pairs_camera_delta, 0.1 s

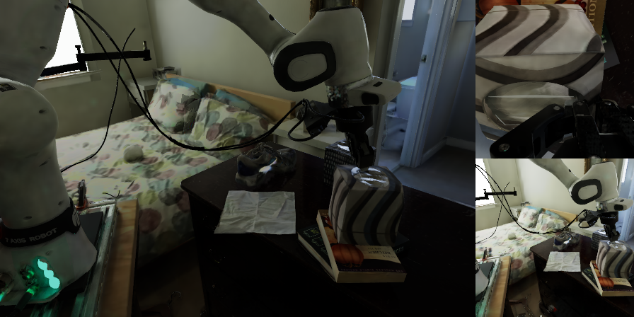R 280 32 670, 30 87 39, 7 -42 90, 9. Camera 525, -6 -90 -44

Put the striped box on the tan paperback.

position x=-8 y=+8 z=+7 rotation rx=+1.8 ry=-1.6 rz=-0.1 grip=-9
